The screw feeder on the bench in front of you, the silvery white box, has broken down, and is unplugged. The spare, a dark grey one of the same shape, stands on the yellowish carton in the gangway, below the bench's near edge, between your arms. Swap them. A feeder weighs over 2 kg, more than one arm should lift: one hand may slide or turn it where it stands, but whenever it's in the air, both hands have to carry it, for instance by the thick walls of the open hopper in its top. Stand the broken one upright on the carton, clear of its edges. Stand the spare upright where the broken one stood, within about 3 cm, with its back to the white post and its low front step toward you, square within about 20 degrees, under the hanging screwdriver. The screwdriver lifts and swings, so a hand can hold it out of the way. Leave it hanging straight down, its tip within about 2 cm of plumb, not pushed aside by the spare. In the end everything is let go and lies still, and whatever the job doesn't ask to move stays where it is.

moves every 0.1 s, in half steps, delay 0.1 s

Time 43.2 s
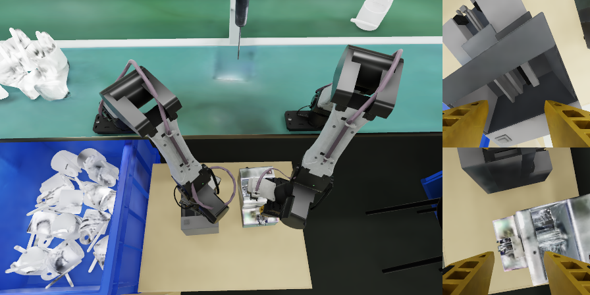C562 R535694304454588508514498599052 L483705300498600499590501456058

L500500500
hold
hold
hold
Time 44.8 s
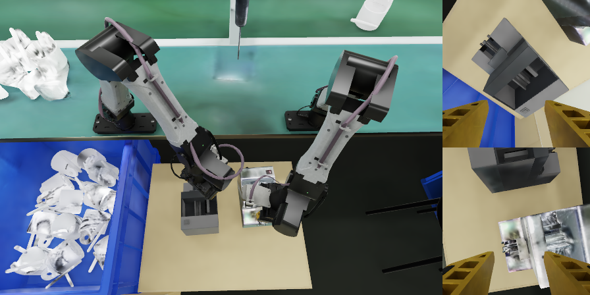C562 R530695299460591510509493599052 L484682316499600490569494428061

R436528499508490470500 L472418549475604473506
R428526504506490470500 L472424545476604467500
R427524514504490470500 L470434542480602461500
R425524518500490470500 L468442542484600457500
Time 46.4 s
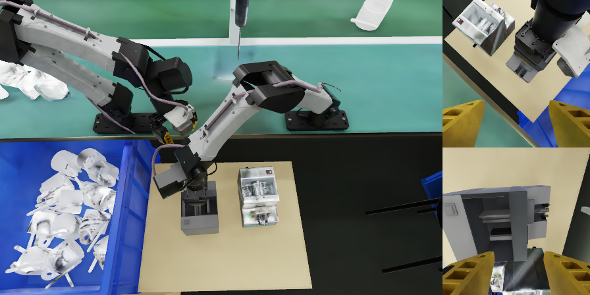C562 R483694312495600503494497600052 L472658343534586462427498431067

R512526499495496490500 L488506491496506498500
R512526499497498490500 L488506491494504500500
R512526501498500492500 L492502492
R510526501498500492500 L496500494
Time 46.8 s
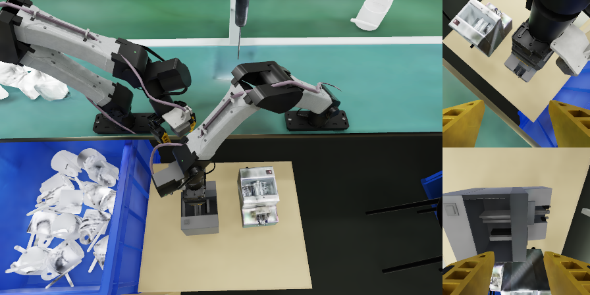C562 R483695312496600502492497600052 L471659342533585460426497433067

R512522503498500492500
R508514504
R504506502
hold
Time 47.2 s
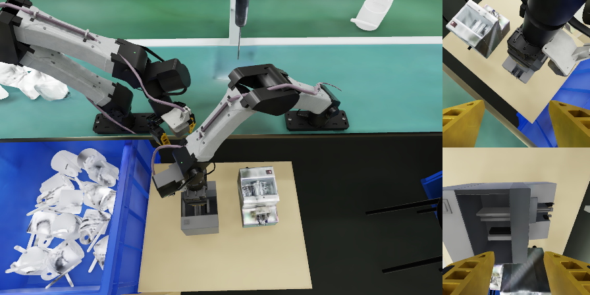C562 R484697312499600501492499600052 L470659342533585459426497433067

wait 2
R502524502
R502548502
R502566502
R504570504
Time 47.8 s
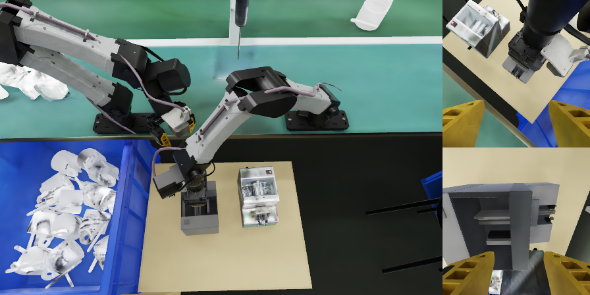C562 R484703312499600501492499600052 L470659342533585459426497433067

R504564504
R502560502
R500538502
R498518500
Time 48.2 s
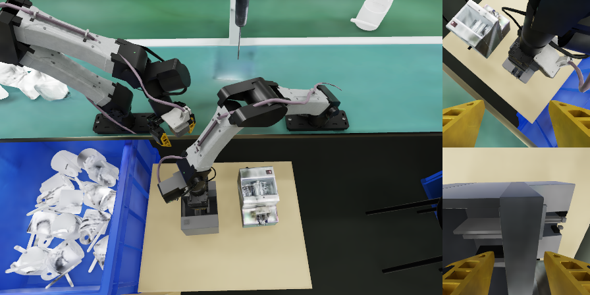C562 R486714313501600502492498600052 L470659342533585459426497433067

R492500496
R490496495
R490496495
R490496495
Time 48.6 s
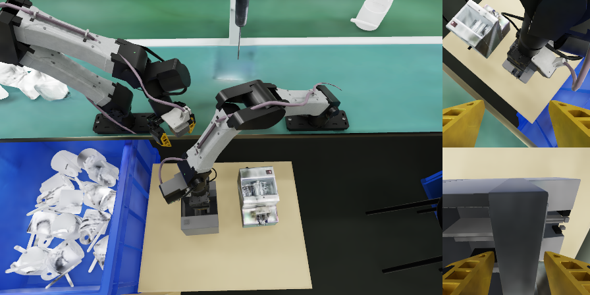C562 R486714313501600502492498600052 L470659342533585459426497433067

R492496496
R494496498
R496496498
R496496498
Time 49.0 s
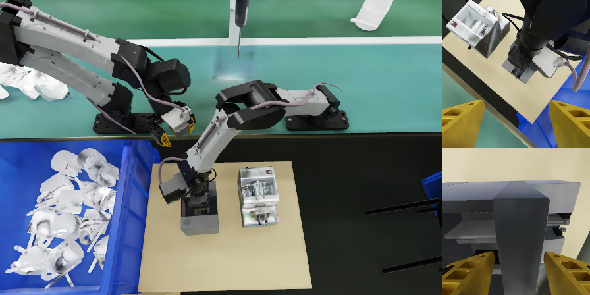C562 R485714313500600502492498600052 L470659342533585459426497433067

R498496498
R498496498
R498496498
R498496498
R498496498
R498496498
R498496500
R498496498
R498496498
R498496500
R498496498
R498496498
R498496498
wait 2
R498496500500500500460
R498498500500500500460
R498498498500500500469
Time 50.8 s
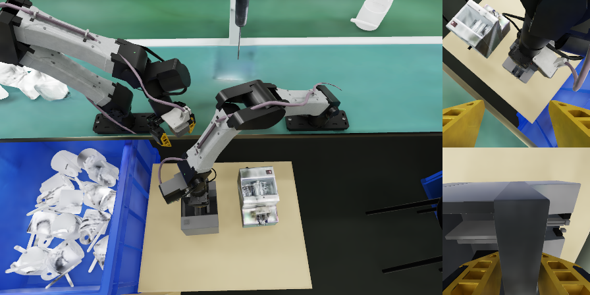C562 R485714313500600501492499600025 L470659342533585459426497433067

R498498498500500502477
R498498498500500502477
R498498498500500502477
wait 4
R498498500500494500490
R498500500500488500490
R498504500500476500490
R496506498500464500490
R492510498500448500490
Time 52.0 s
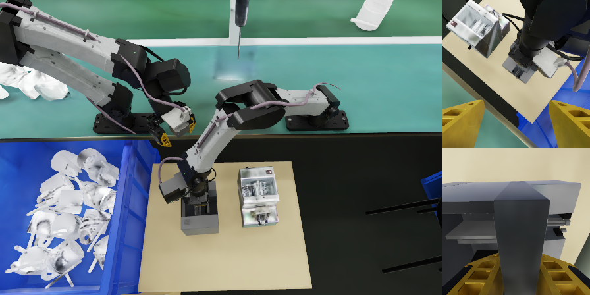C562 R485714313500600501490499600025 L470659342533585459426497433067

R488514499502436500490
R486516497502426500490
R486520497502422500490
R488522497502420500490
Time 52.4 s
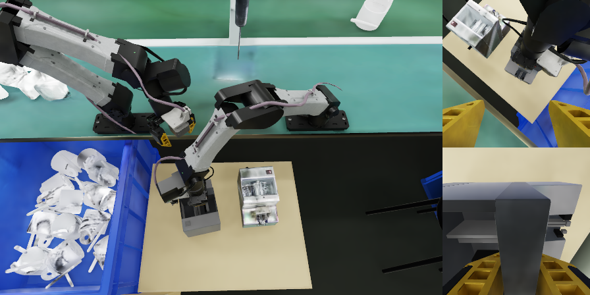C562 R482714313499600500471500596025 L470659342533585459426497433067

R492526494504418498490
R498530492504416498490
R498532492506414496490
R504536492506414496490
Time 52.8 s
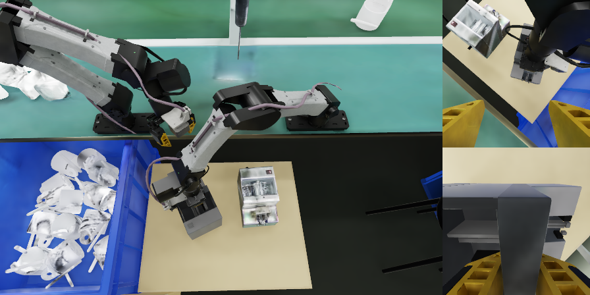C562 R478714312497600498448500585025 L470659342533585459426497433067

R508534494508414496490
R514536495508414494490
R516536493510412494490
R518540495512412493490
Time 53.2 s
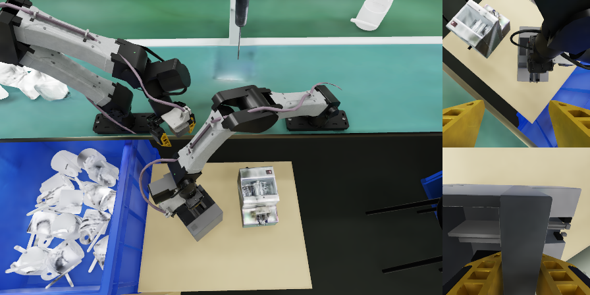C562 R474714311496600495427500569025 L470659342533585459426497433067

R520544495512410495490
R522546497514410495490
R526550499516408493490
R526554507518412495490
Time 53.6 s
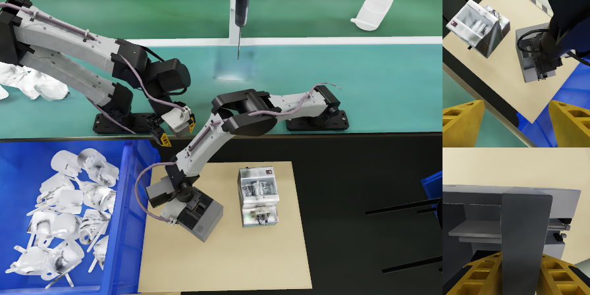C562 R473714306496600491410500543025 L470659342533585459426497433067

R523558519518418495490
R525560527522420495490
R524560535524422495490
R524560539526422497490
